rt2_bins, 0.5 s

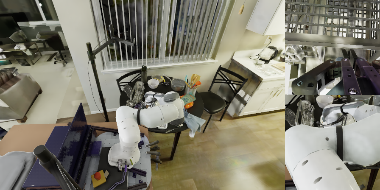R 568 -15 139, 27 84 -48, -96 27 -6, 9. Camera -489 -61 1211, 76 -4 -65, -5 -100 0

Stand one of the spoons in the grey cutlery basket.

0 128 128 128 128 128 128 255
